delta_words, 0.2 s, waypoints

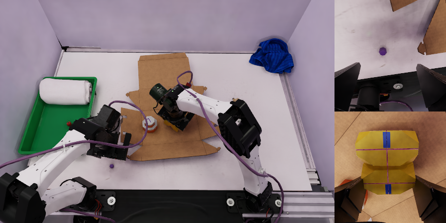R 24 903 498, 14 93 34, 81 9 -58, 72. L -211 868 330, 9 97 23, 98 -5 -19, 93. Camera 943, 0 85 52, 100 0 0

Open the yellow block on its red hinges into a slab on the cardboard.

R right 18 down 17 near 17 tipnear 4 tipright 5 close 40 L left 9 down 5 near 4 tipaway 1 ccw 1 tipleft 2 open 1
